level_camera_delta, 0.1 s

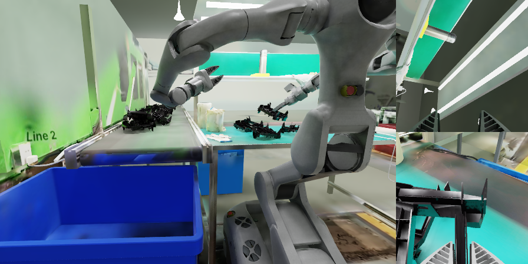R 556 116 1422, -54 60 60, 71 -6 70, 15. L 108 -114 1046, 62 -39 68, -47 -88 -8, 41. Camera 242, 0 19 98, 100 0 0

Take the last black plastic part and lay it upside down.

R526508522497509493485 L500500500500500500501
